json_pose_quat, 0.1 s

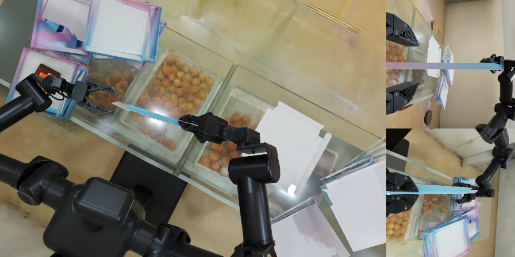R 405 -93 425, -14 75 -64, 98 18 0, 3. L 350 199 258, 17 -98 -9, -98 -17 0, 67. Camera 363 -149 1325, 4 2 -100, 47 -88 0
{"right": {"position": [0.405, -0.093, 0.425], "rotation": [0.324, -0.581, -0.696, -0.272], "gripper": 0.003}, "left": {"position": [0.350, 0.199, 0.258], "rotation": [0.434, 0.566, -0.474, 0.517], "gripper": 0.067}}

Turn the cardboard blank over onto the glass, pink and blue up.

{"right": {"position": [0.405, -0.093, 0.426], "rotation": [0.324, -0.581, -0.695, -0.272], "gripper": 0.000}, "left": {"position": [0.352, 0.188, 0.258]}}
